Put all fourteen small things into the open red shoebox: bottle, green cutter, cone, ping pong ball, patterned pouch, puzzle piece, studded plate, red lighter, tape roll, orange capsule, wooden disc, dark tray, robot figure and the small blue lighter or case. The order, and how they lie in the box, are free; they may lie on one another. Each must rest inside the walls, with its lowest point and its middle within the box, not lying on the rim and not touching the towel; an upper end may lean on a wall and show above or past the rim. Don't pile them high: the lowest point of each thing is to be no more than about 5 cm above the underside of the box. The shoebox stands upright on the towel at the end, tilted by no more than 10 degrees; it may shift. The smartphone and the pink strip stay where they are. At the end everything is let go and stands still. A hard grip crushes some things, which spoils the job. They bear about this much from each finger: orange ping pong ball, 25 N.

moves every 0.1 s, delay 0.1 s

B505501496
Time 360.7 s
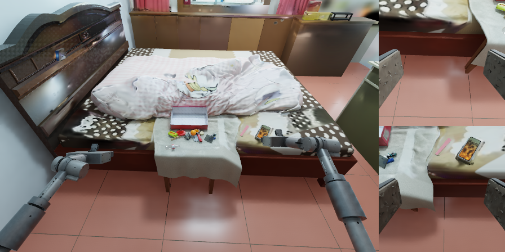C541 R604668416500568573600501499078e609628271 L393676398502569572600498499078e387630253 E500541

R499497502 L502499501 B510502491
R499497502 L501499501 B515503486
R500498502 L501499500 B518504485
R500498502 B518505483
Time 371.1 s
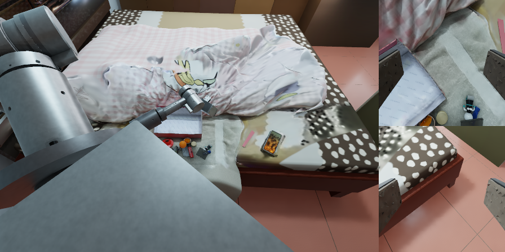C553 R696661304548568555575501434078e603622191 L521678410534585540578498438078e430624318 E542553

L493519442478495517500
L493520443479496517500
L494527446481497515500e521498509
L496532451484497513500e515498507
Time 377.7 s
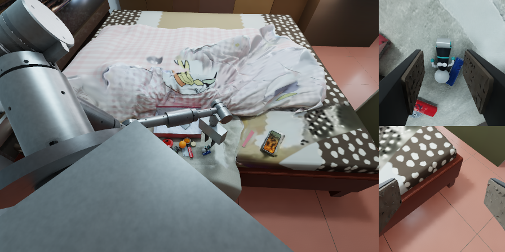C553 R696661304548568555575501434078e603622191 L526714386499600500569500427036e451620338 E542553

hold
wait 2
L501510501500498500494
L502520502499496500494
L502520502
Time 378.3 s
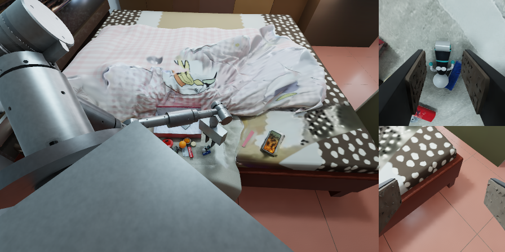C553 R696661304548568555575501434078e603622191 L526718386499600499571500429031e452619339 E542553

L502519501
L501516500
L501512500
L500505500500500500482
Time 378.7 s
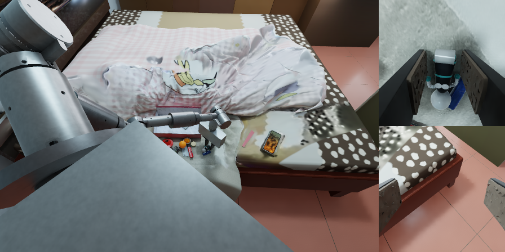C553 R696661304548568555575501434078e603622191 L527724386499600499571500430031e455619340 E542553

L500501500500500500482
L500500500500500500493
L500500500500500500493
L500500500500500500493
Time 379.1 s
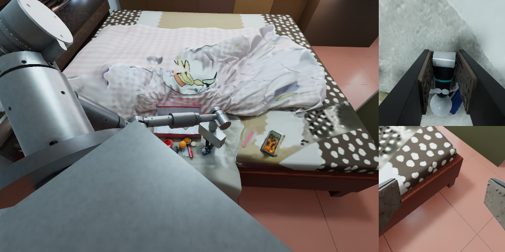C553 R696661304548568555575501434078e603622191 L526726386499600499571500430021e455619340 E542553

hold
L501489500
L501478500
L495465504502504500490
L493452510503509500490
L476465523504516501504
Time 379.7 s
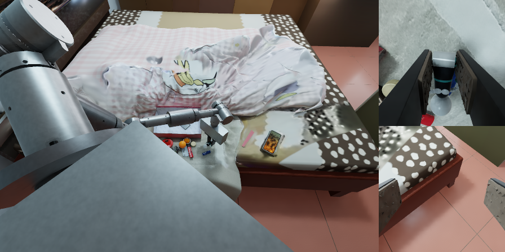C553 R696661304548568555575501434078e603622191 L528713387500600501568500427021e451619339 E542553

L465479536506521501500
L459488542507521502490
L459493542507521502490
L474518530505515501504
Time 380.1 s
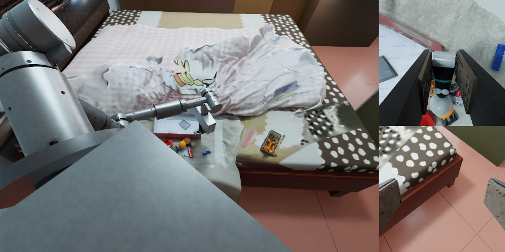C553 R696661304548568555575501434078e603622191 L512703404500599511538510408021e439619344 E542553

L487542519503509501500
L495538509501505500490
L499529505
L501519504500500500504
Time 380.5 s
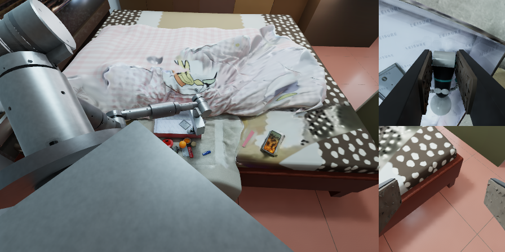C553 R696661304548568555575501434078e603622191 L507718409500599513531512406021e436618346 E542553

L500513502
L500506501500500500490
hold
L500500500500500500504
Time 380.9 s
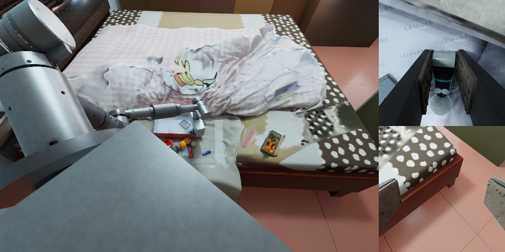C553 R696661304548568555575501434078e603622191 L507722410500599513531513406021e438618347 E542553

hold
L501500500500500500514
L500500500500500500509
L500488499
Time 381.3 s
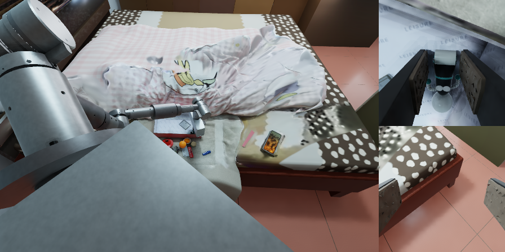C553 R696661304548568555575501434078e603622191 L507722410500599513531512406031e437618347 E542553

L500476497
L499461494
L499449492499500500500
L508460475497499500500
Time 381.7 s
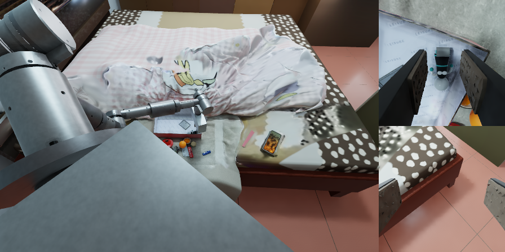C553 R696661304548568555575501434078e603622191 L509706407501599513530512405030e435619345 E542553

L517475460495498500500
L523489450493499500500
L526498447493499501500
L525508450495499501500
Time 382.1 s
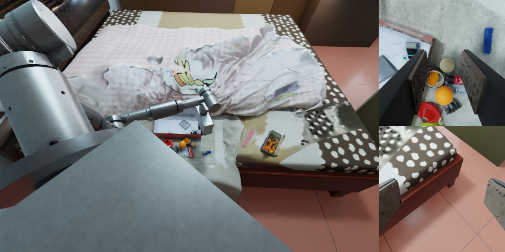C553 R696661304548568555575501434078e603622191 L515700391500600505532505406030e436620341 E542553

L523516454496499500500
L513522474
L505526491
L500522499
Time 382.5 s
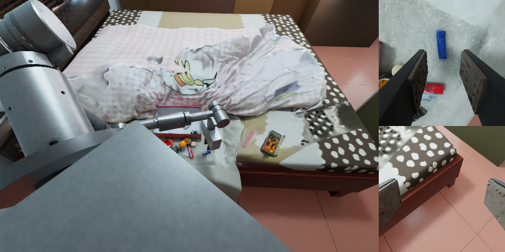C553 R696661304548568555575501434078e603622191 L523708376499600500533500406030e442622335 E542553

L500515500
L501508500
L501501500
hold
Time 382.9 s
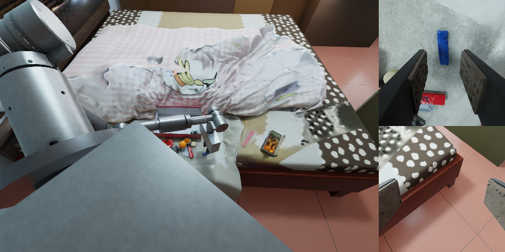C553 R696661304548568555575501434078e603622191 L522713376499600500534500406030e443621335 E542553

hold
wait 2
L500511500499496500500
L500521500499492500500
L500523500499495500500
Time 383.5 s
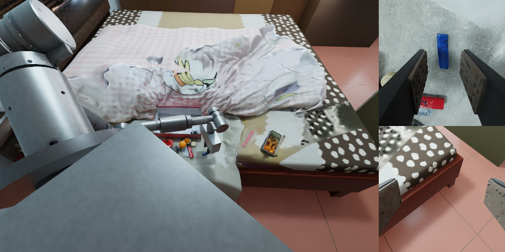C553 R696661304548568555575501434078e603622191 L523716376499600499537500407030e444621335 E542553

L500522500
L500517500
L501512500
L501506500500500500480
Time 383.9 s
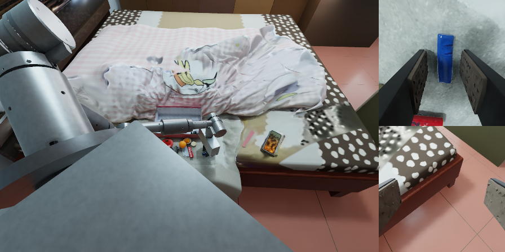C553 R696661304548568555575501434078e603622191 L522725376499600499540499408030e446621335 E542553

L500501500500500500480
L500500500500500500493
hold
hold
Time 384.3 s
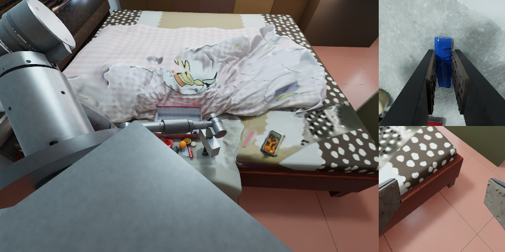C553 R696661304548568555575501434078e603622191 L522726376499600499540499408014e446621335 E542553

hold
L497488502500500500507
L494475504
L475471514501499500500
L459470523503499500500
L448479528503498500500
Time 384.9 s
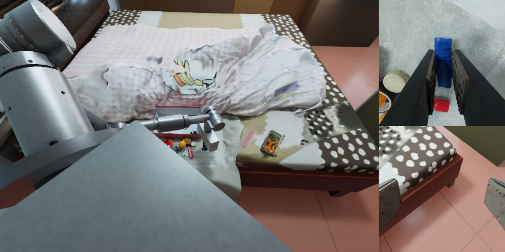C553 R696661304548568555575501434078e603622191 L518715380501600500540500408014e440622335 E542553

L444486530503497500500
L443489530504497500500
L442490531504497500500
L441490531504497500500
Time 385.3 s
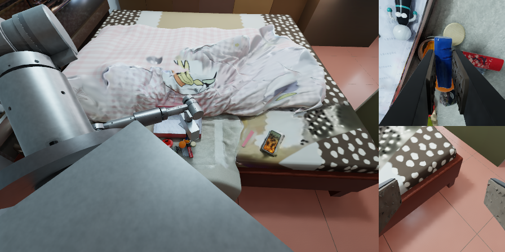C553 R696661304548568555575501434078e603622191 L494708392500600505543504410014e421621334 E542553

L444490530504497500500
L442493531504497500500
L442496532504498500500
L448513530503498500500
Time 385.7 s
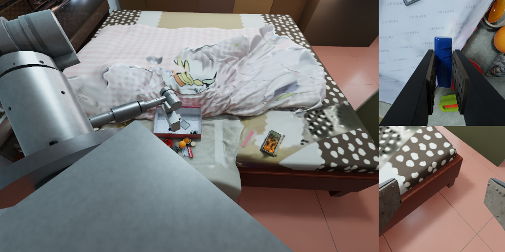C553 R696661304548568555575501434078e603622191 L467705406501599512547510412014e405617333 E542553

L456529528
L473533520
L489532512
L498524506
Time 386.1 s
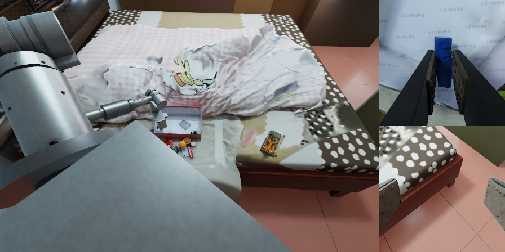C553 R696661304548568555575501434078e603622191 L453716414500599513548511413014e400615335 E542553

L501515504
L500507501
hold
hold
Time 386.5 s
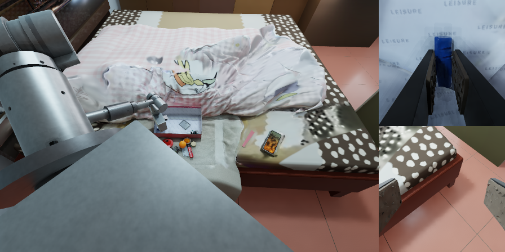C553 R696661304548568555575501434078e603622191 L453722416500599513548511413014e403615336 E542553

hold
L500500500500500500514
L500499500500500500510
L501488498
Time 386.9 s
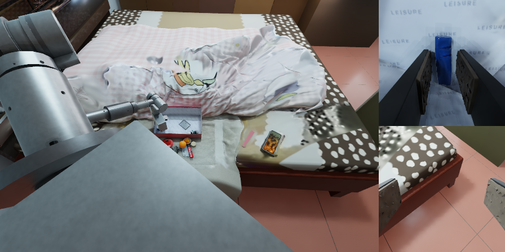C553 R696661304548568555575501434078e603622191 L453722416500599513548511413024e402615336 E542553

L500478497
L502463493
L503452488
L515455480498506501505
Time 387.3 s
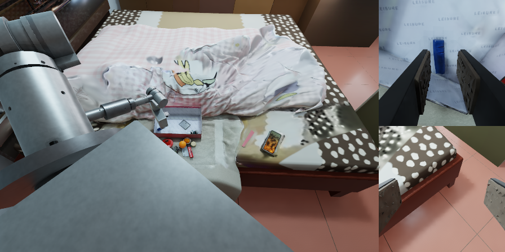C553 R696661304548568555575501434078e603622191 L456710414501599513548511413024e400614335 E542553

L526462473497511501505
L535478468496514501516
L542492465495516501515
L545501466495516501516
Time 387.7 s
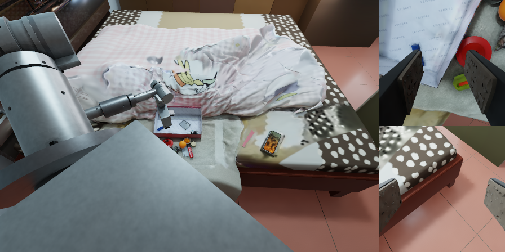C553 R696661304548568555575501434078e603622191 L467697402500600508533507406041e400614334 E542553

L547506466495516501512
L541516470496513501500
L535523474497510501500
L521524485498506500500
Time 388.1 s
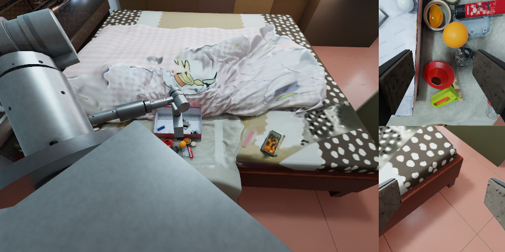C553 R696661304548568555575501434078e603622191 L485702388499600501512501401056e409617337 E542553

L506524496
L500520500
L501514500
L500508500
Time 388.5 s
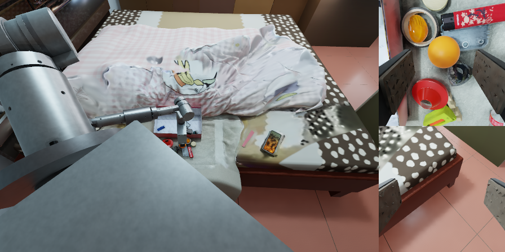C553 R696661304548568555575501434078e603622191 L488712386499600499509499400056e413618337 E542553

hold
hold
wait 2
L499510500
L499521499
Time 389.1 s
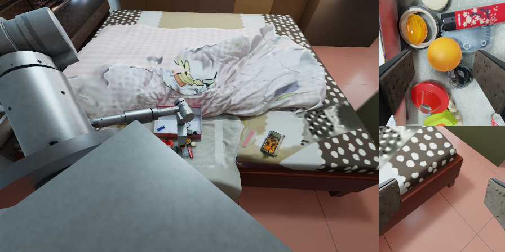C553 R696661304548568555575501434078e603622191 L488714386499600499509499400056e414618337 E542553

L500520499
L500515499
L500507500500500501481
L501502500500500501481
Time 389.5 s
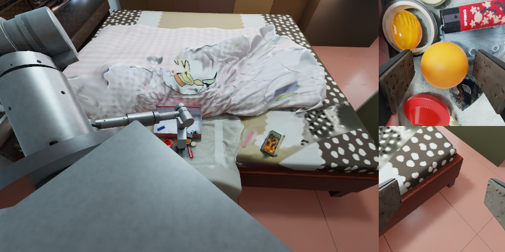C553 R696661304548568555575501434078e603622191 L488721385499600499509499400050e416619336 E542553

L500500500500500500494
hold
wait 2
L500487501
L500474500
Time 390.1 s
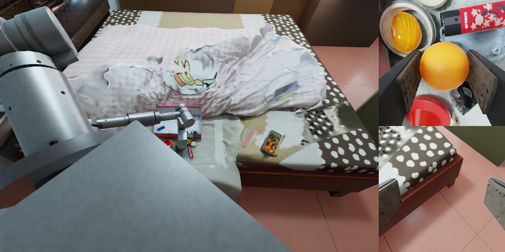C553 R696661304548568555575501434078e603622191 L488719385499600499508499400040e415618338 E542553

L498463505502516501500
L496456511503532502500
L490466518503540503500
L489478523503544503500
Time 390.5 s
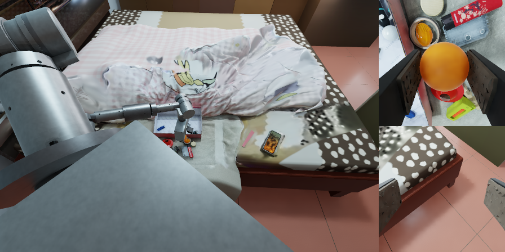C553 R696661304548568555575501434078e603622191 L487703389497600503467502406040e409614344 E542553

L488482526504545503500
L488483526504544503500
L487491527504544503500
L488499529504544503500
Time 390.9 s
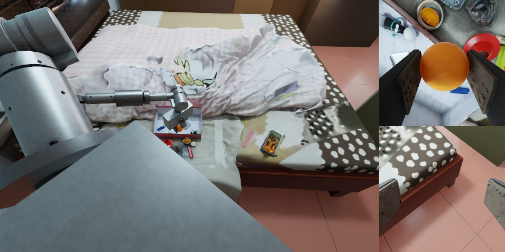C553 R696661304548568555575501434078e603622191 L483698399497599510419503441040e403606355 E542553

L493524522503534503500
L496547514502524502500
L501545507501512500500
L501538505
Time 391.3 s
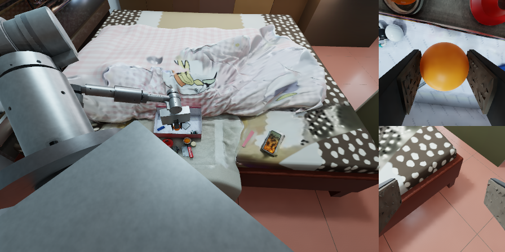C553 R696661304548568555575501434078e603622191 L478713407499599515401501485040e402602361 E542553

L500526503
L502515502
L501507501
hold
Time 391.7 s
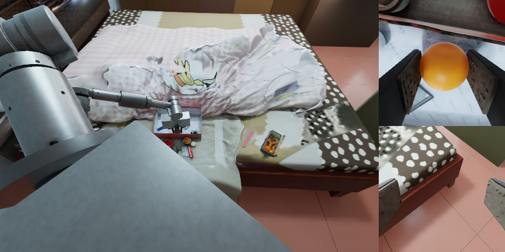C553 R696661304548568555575501434078e603622191 L478720408499599515401501484040e406604360 E542553

hold
hold
L500500500500500500508
L500500500500500500508
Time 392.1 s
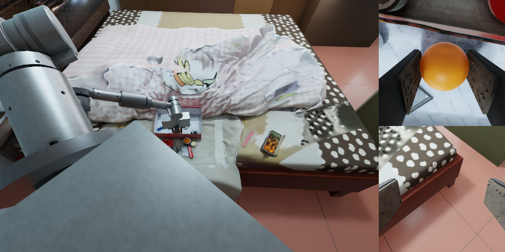C553 R696661304548568555575501434078e603622191 L478720408499599515401501484044e406604360 E542553

L500486498
L500473495
L500456492499494500506
L500442489498487500506
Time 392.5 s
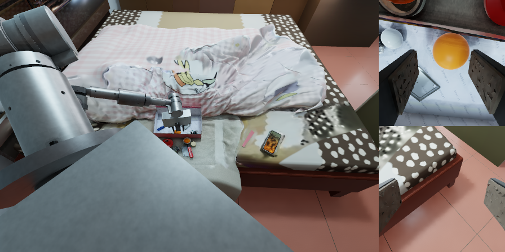C553 R696661304548568555575501434078e603622191 L480711407500599514401502484050e404603360 E542553

L497461468495474499500
L496485446493463497500
L495505437492462497500
L496516440493465498500
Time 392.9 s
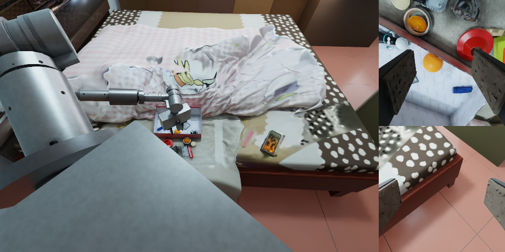C553 R696661304548568555575501434078e603622191 L480698391498600506418502443053e398605354 E542553

L497525463495479499500
L498532485498493500500
L499526496
L500518499
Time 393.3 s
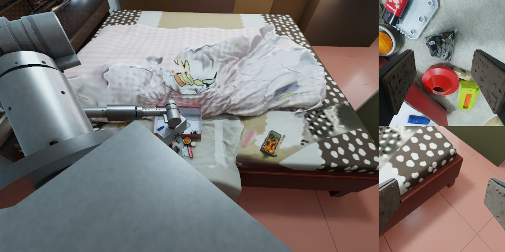C553 R696661304548568555575501434078e603622191 L477711377498600500436498423053e398611342 E542553

L500509500
hold
hold
hold
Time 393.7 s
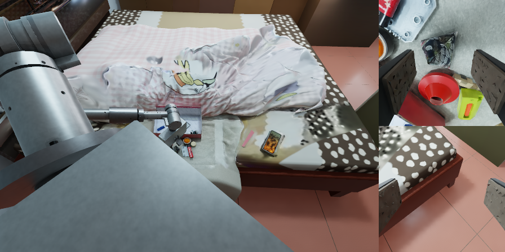C553 R696661304548568555575501434078e603622191 L477713377498600500437498423053e399611341 E542553

L501508500
L502517500500501499500
L502518500
L500517500
L500513500
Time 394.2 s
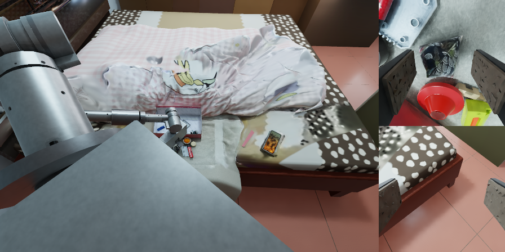C553 R696661304548568555575501434078e603622191 L478719377499600500436499423053e401612341 E542553

L501510500
L501506500500500500478
L501502500500500500478
L500500500500500500492
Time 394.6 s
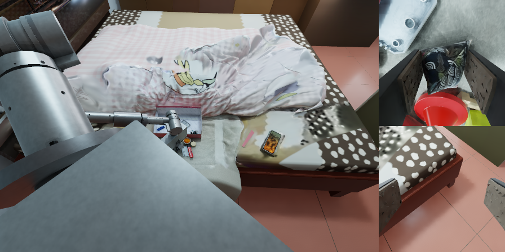C553 R696661304548568555575501434078e603622191 L478723377499600500436499423038e402613341 E542553

L500500500500500500494
L500500500500500500494
L500500500500500500494
L500489501500500500504
L500477502
L506467513501502500500
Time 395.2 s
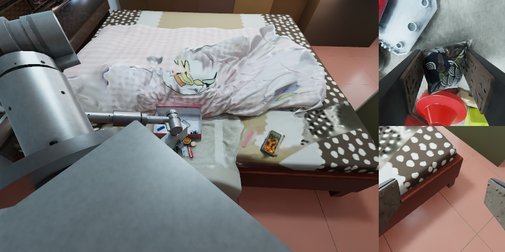C553 R696661304548568555575501434078e603622191 L479720377499600500435499424037e402612342 E542553

L512461524502504500500
L520468539503507500500
L525478548504510501500
L528487550505512501500
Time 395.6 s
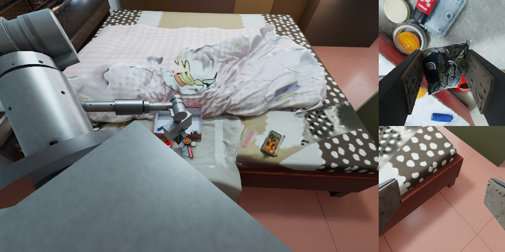C553 R696661304548568555575501434078e603622191 L485707389499600503429501429037e405610350 E542553

L529493552505513500500
L528498552504512500500
L529498552505511500500
L527508549504509500500
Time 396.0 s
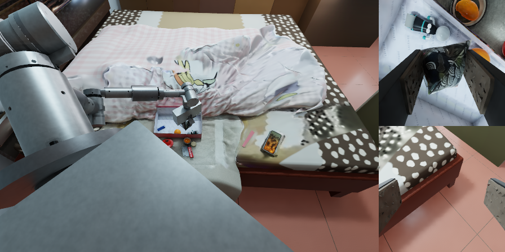C553 R696661304548568555575501434078e603622191 L496704414499599511416505446037e420606364 E542553

L525518546503508500500
L518522531502504500500
L509523516
L506517506
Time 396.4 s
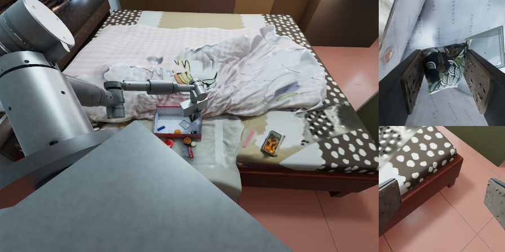C553 R696661304548568555575501434078e603622191 L504713429500599514413507452037e433604369 E542553

L503512503
L501507501
hold
hold
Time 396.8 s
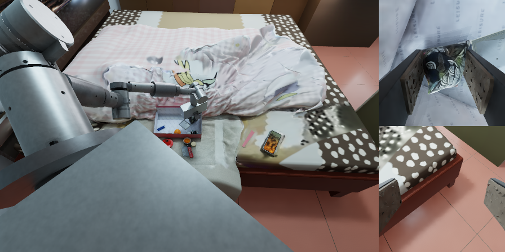C553 R696661304548568555575501434078e603622191 L502717429499599514413506451037e437605369 E542553

hold
hold
L500499500500500500514
L500499500500500500511
L500488498
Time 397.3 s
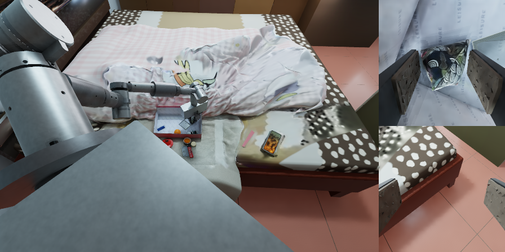C553 R696661304548568555575501434078e603622191 L503717429499599514413506452048e436604369 E542553

L500476496
L499460493500501500500
L498448490499502500500
L494466470498505501500
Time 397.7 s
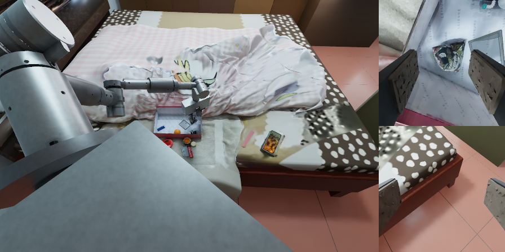C553 R696661304548568555575501434078e603622191 L505701426500599513411506454048e429604369 E542553

L493485452497507501500
L493498442495508501488
L491505441495509501488
L492505440495510501500
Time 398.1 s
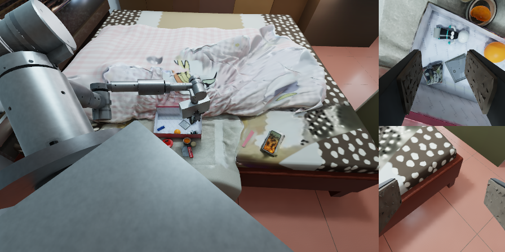C553 R696661304548568555575501434078e603622191 L503697407501600509407504463038e420605366 E542553

L491505440495509502500
L493512445496507501500
L494520448497506500500
L496525471498503501500
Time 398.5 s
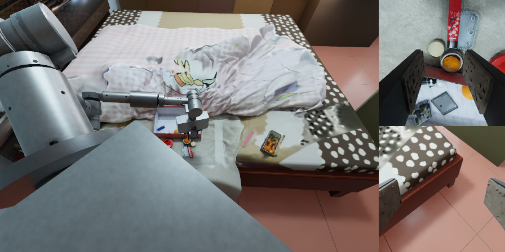C553 R696661304548568555575501434078e603622191 L500702380499600502403500476036e415609358 E542553

L498528490
L499522498
L500515499
L500507500
